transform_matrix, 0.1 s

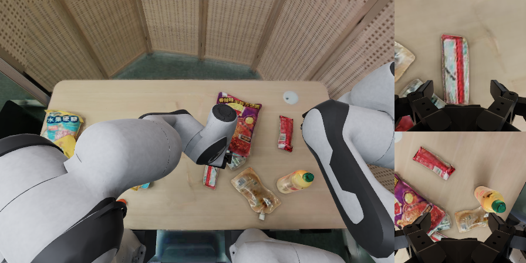R 330 -384 309, 0 0 -100, -93 -36 0, 85. L 321 -91 81, -18 6 -98, 23 97 2, 85. Camera 119 -36 924, 36 0 -93, 0 -100 0
right matrix: 0.356 -0.935 0.000 0.330 -0.935 -0.356 0.000 -0.384 0.000 0.000 -1.000 0.309; gripper: 0.085
left matrix: -0.957 0.230 -0.177 0.321 0.223 0.973 0.057 -0.091 0.185 0.015 -0.983 0.081; gripper: 0.085

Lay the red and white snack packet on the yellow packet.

right matrix: 0.355 -0.935 0.001 0.330 -0.935 -0.355 0.000 -0.383 0.000 -0.001 -1.000 0.309
left matrix: -0.953 0.223 -0.203 0.317 0.218 0.975 0.047 -0.100 0.208 0.000 -0.978 0.079
